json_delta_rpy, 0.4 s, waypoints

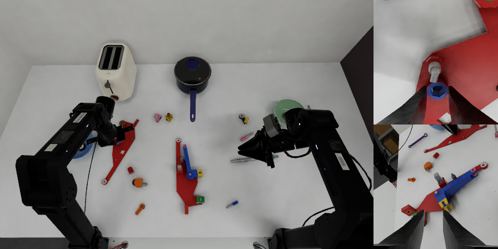R 271 -164 188, -5 90 -44, 84 -20 -51, 19. L 366 286 19, 1 0 -100, 34 -94 1, 20. Camera 56 -1 805, 44 1 -90, 0 -100 -1

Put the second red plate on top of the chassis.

{"right": {"position": {"x": 0.0, "y": 0.2, "z": 0.2}, "rotation": {"roll": 0.0, "pitch": 0.0, "yaw": 0.1}, "grip": 0.21}, "left": {"position": {"x": -1.7, "y": -2.2, "z": 15.3}, "rotation": {"roll": 0.0, "pitch": 0.5, "yaw": -1.1}, "grip": 0.00}}
